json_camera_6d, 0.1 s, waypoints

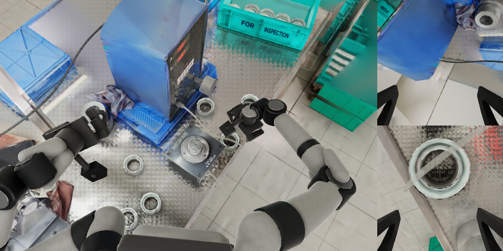R 194 18 1167, -10 49 87, -55 -75 37, 88. L -239 -8 747, 9 -42 90, -88 38 27, 89. Camera 1115, 1 -44 -90
{"right": {"position": [0.194, 0.018, 1.167], "rotation": [-0.831, 0.439, -0.342, -0.548, -0.752, 0.367], "gripper": 0.088}, "left": {"position": [-0.239, -0.008, 0.747], "rotation": [0.460, 0.820, 0.339, -0.883, 0.383, 0.271], "gripper": 0.089}}

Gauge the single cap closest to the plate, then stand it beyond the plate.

{"right": {"position": [0.192, 0.020, 1.173], "rotation": [-0.828, 0.442, -0.346, -0.553, -0.749, 0.366], "gripper": 0.090}, "left": {"position": [-0.239, -0.008, 0.747], "rotation": [0.460, 0.820, 0.339, -0.883, 0.383, 0.271], "gripper": 0.089}}
